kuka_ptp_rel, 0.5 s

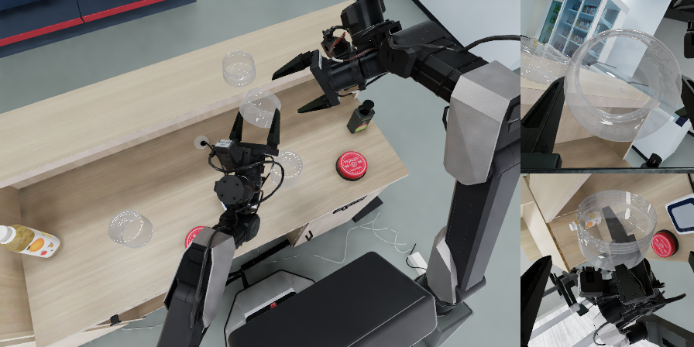R joints 1 108 -110 41 44 49, 470 -222 380, 45 69 -57, -36 -44 -82, 105. L joints -47 157 -117 -77 2 -14, 483 -146 334, 71 -56 43, -70 -55 45, 86. Camera 152 27 846, 36 -20 -91, -48 -88 0

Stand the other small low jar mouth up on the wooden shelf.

R: PTP_REL {A1 -0.16, A2 -0.09, A3 -0.45, A4 0.99, A5 0.55, A6 0.27}
R: GRIP(106.0)
L: PTP_REL {A1 -0.47, A2 2.67, A3 -4.52, A4 -0.53, A5 -0.68, A6 -0.60}
L: GRIP(44.4)
